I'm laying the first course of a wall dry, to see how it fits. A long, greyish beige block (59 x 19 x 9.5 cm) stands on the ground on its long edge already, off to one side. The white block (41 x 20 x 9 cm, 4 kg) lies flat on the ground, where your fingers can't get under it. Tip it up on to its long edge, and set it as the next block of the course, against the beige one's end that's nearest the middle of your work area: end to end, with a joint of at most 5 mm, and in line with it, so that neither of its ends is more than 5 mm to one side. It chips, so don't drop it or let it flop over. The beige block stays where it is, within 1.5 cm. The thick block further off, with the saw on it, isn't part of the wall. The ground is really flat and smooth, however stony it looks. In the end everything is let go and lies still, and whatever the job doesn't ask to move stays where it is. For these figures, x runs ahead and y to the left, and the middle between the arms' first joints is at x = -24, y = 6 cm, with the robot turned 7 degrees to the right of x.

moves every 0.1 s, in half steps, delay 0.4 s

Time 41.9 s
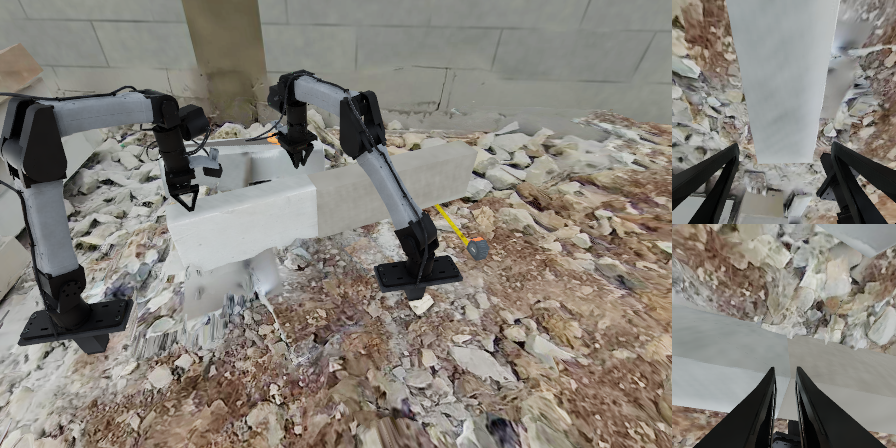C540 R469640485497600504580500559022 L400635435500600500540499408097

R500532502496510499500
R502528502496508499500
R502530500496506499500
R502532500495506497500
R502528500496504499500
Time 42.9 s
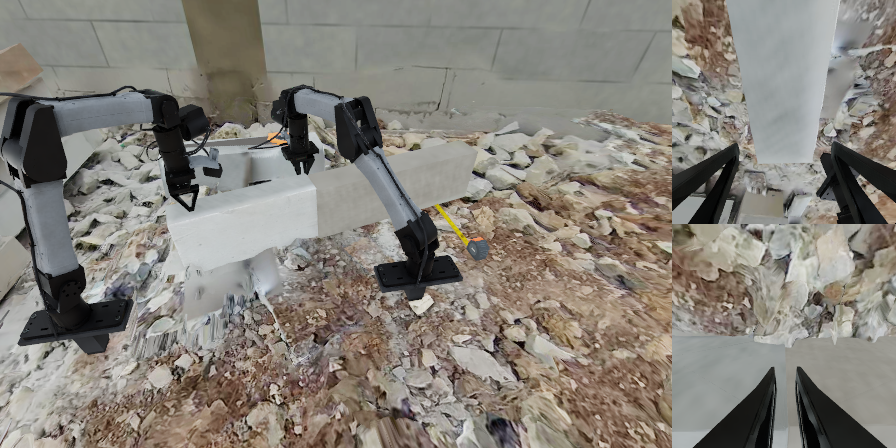C540 R470651488500600500591500542022 L400635435500600500540499408097

R496508503
R496508501
R496506501
R498506500
R500506500
R500504500
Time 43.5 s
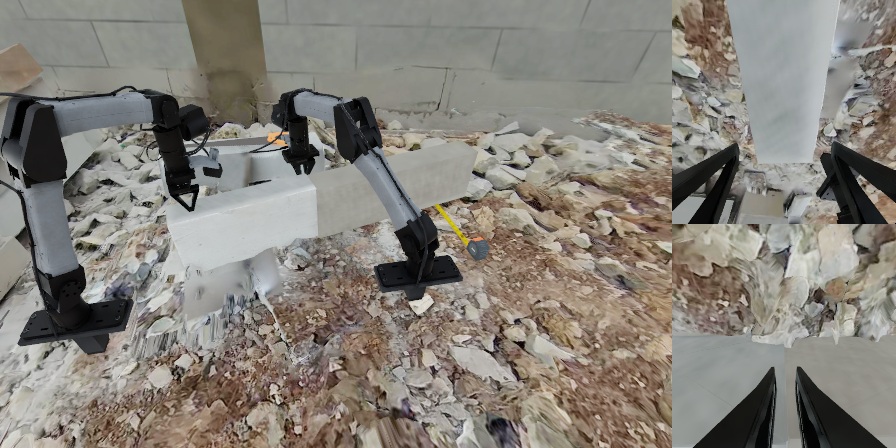C540 R471653487502600498591499542022 L400635435500600500540499408097

hold
hold
hold
R502500498
R503500493
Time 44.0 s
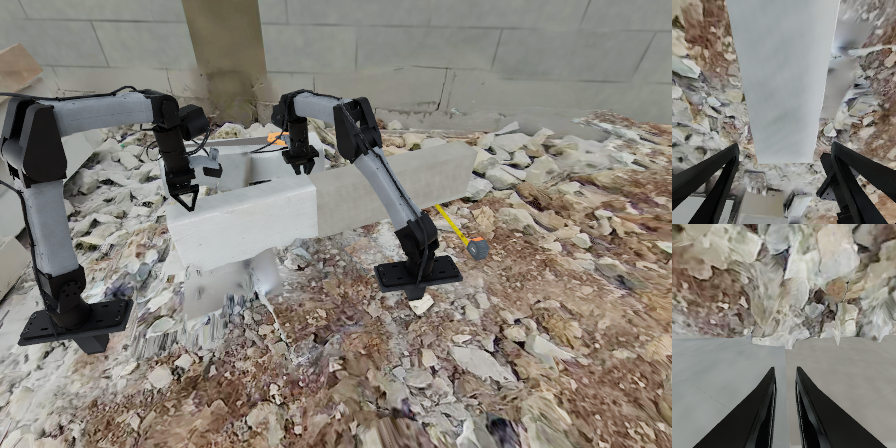C540 R471654487501600499591499541022 L400635435500600500540499408097

R506502487498500498500
R509496484
R512488477496500499500
R520482466491498494500
R526480454484498491500
R532482445481496487500
R534482436477496486500
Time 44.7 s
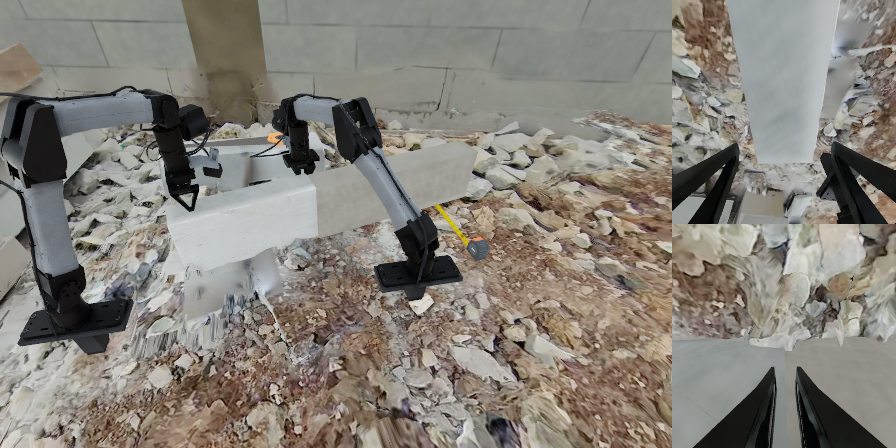C540 R471658487502600498592499540022 L400635435500600500540499408098

R539482429475496485500
R542484422472496483500
R546484415470496481500
R548484411467496480500
R551486406465494478500
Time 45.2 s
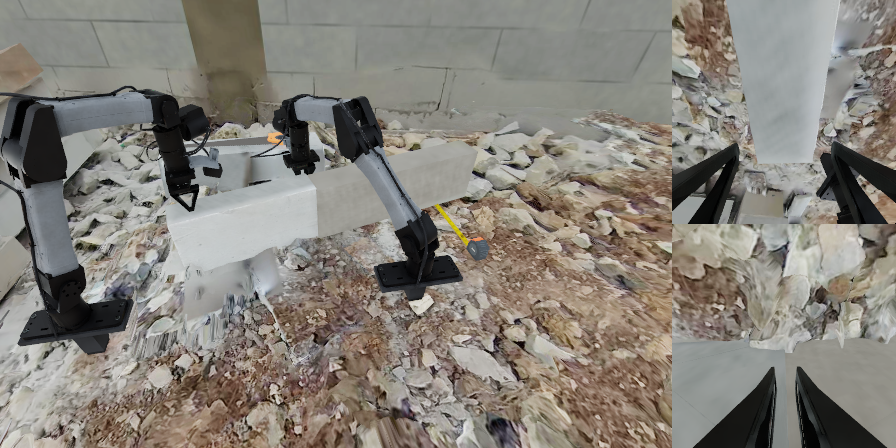C540 R471658487501600499592499539022 L400635435500600500540499408098

R554486402463494477500
R555486397460494475500
R557486395460494473500
R558486391458492472500
R558486393458492472500
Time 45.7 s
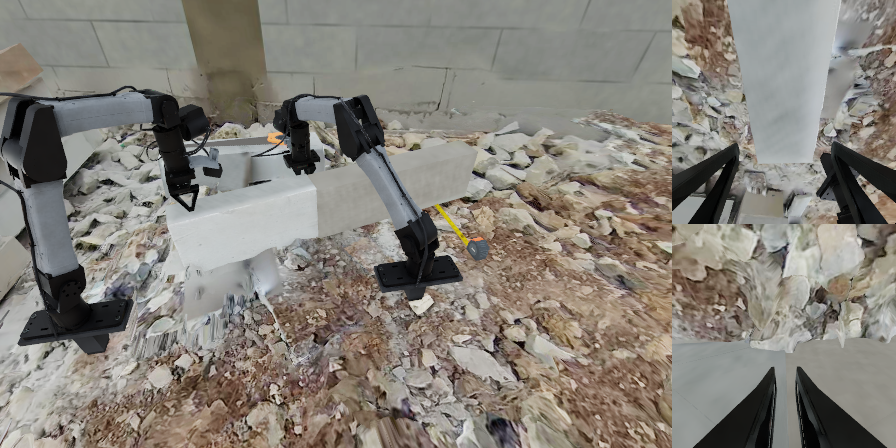C540 R471658487500600500592500538022 L400635435500600500540499408098

R558486393458492472500
R558486393458492472500
R558486393458492472500
R557486397460492473500
R554486402462492475500
R548486413467494478500
R542484424472494481500
R535482438477494484500
R526480454483494487500
R520478467488494490500
R513476481493494493500
R506480491495494495500
R500484502498496498500
R497490507
R496492509
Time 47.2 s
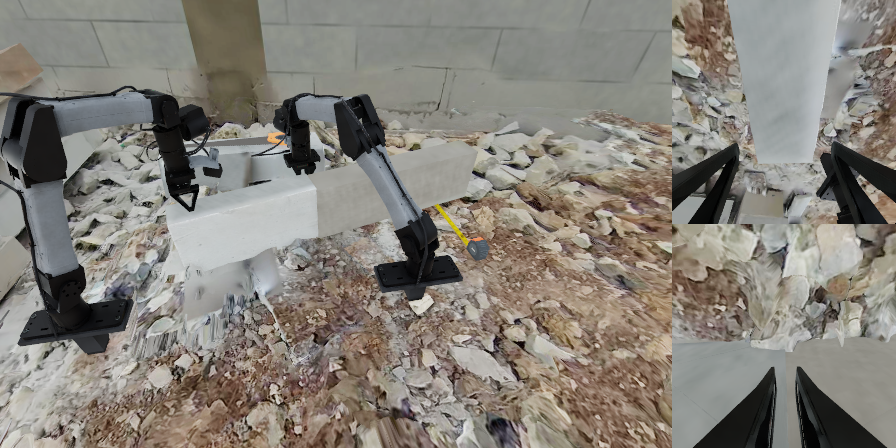C540 R471657487500600500593500538022 L400635435500600500540499408098

R499490506
R498488502
R502488500
R500490498
R500490500
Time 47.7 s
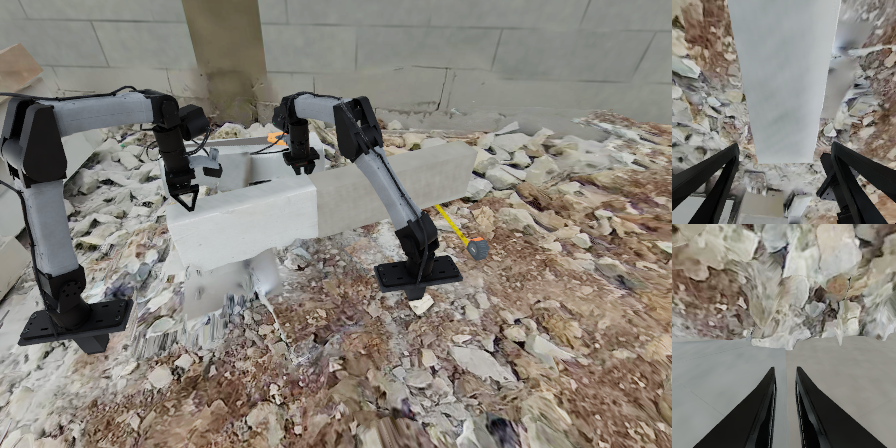C540 R471656487501600498592500538022 L400635435500600500540499408098

R500490500
R500492500
R500496500
hold
hold
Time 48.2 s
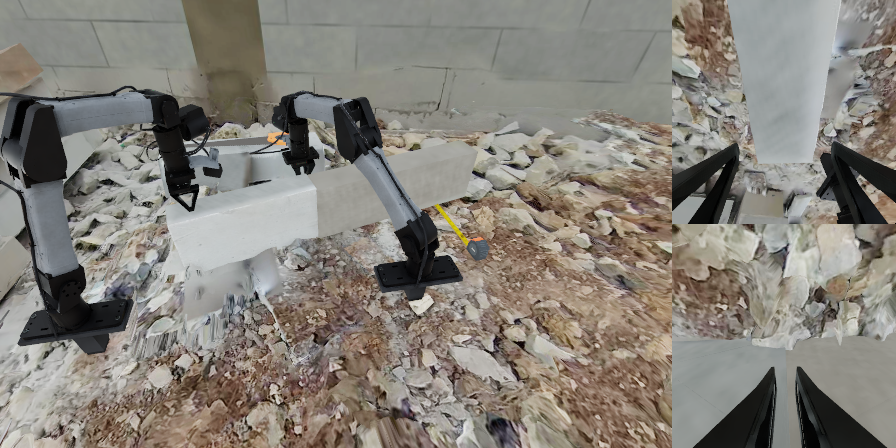C540 R471655487501600498592500539022 L400635435500600500540499408098

hold
hold
hold
R502500498
R503500493
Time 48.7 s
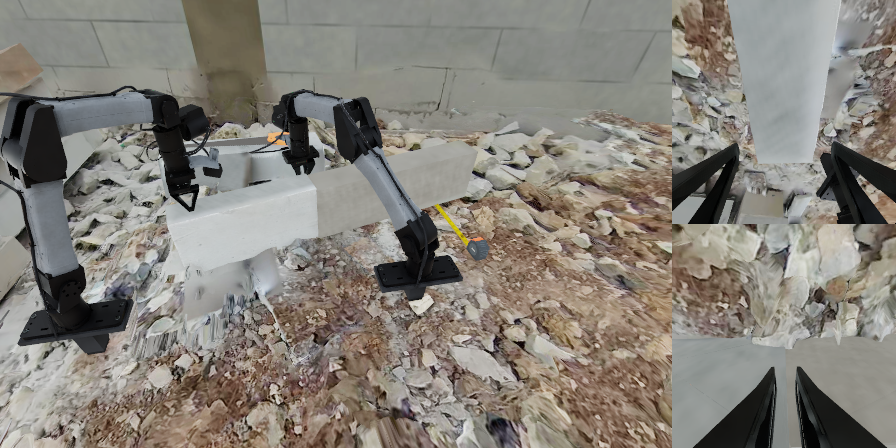C540 R471654487501600498592500540022 L400635435500600500540499408098

R509502484498500498500
R513502475495500495500
R517494464491500494500
R525488450486498491500
R532488437481498487500
R540490423475498485500
R546492413469498480500
R550492404465498476500
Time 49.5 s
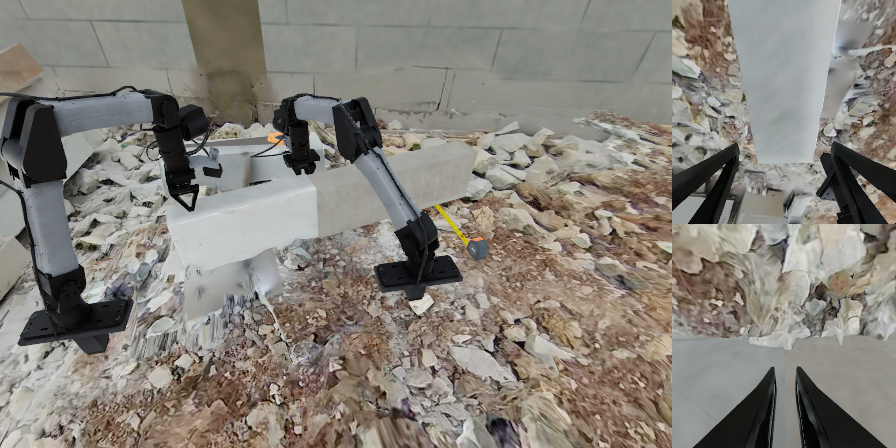C540 R472657487502600497592499540022 L400635435500600500540499408098

R555492397462498475500
R558492393460498473500
R561492386458496472500
R564492381455496470500
R565492377453496469500
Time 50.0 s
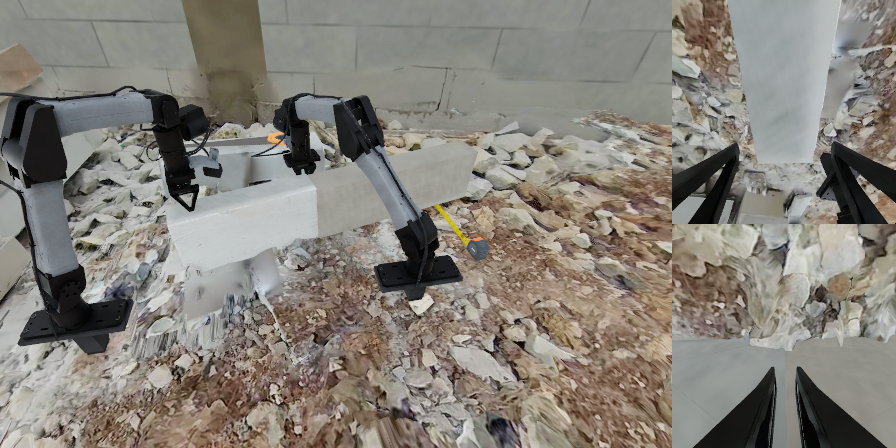C540 R471657487501600498592500540022 L400635435500600500540499408098

R569492372451496467500
R569494372450496465500
R569494372450496465500
R569492372451496467500
R569494372450496465500
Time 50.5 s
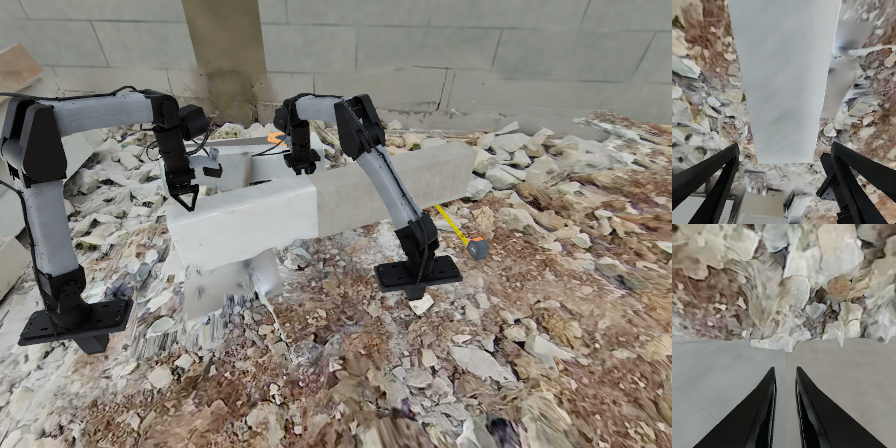C540 R471657487500600500592500539022 L400635435500600500540499408098

R569494372450496465500
R569492372450494465500
R566494379453494467500
R563494384455494468500
R555492397460496473500
R550492411465496476500
R540490425471496479500
R533490440478496484500
R524486457483496487500
R515486475490496492500
R508486488495498495500
R499492504500498498500
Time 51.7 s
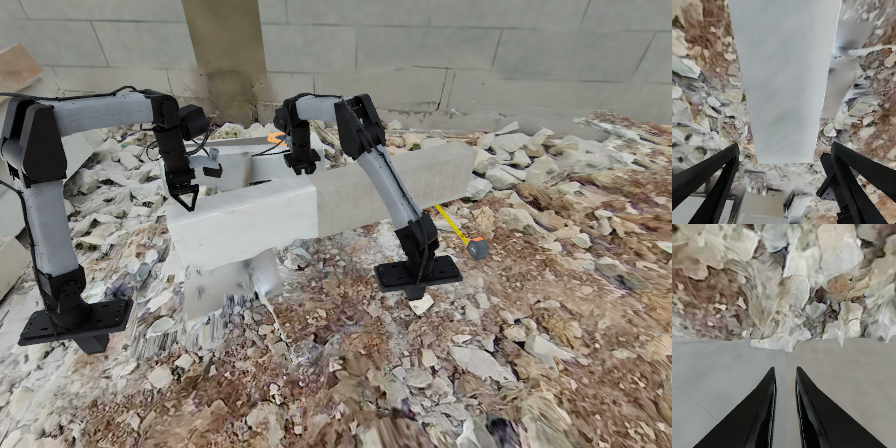C540 R471657487500600500592500539022 L400635435500600500540499408098

R494498509
R493500514
R499502506
hold
R505502495
